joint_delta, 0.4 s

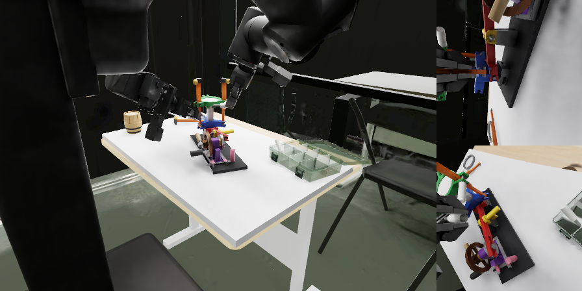R joints 153 -131 -121 -128 -159 -28 -67, 298 -63 182, -4 45 -89, -84 -49 -21, 14. L joints 161 146 84 -110 -136 18 -91, 249 62 118, 85 12 -51, -15 99 0, 8. Camera -279 -695 402, 59 71 -40, 77 -64 0

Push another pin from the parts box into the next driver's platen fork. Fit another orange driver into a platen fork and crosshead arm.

R532442497476498346497486 L500500500500500500500492
